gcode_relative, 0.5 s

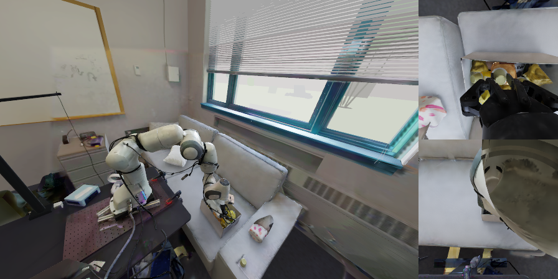R 440 -325 116, -1 -1 -100, 9 100 -1, 37. Camera -73 -677 1075, 62 64 -45, 74 -67 6

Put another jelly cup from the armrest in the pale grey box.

G91 G1 X-0.6 Y0.3 Z-0.5 A0.0 B0.0 C0.0 S13.3
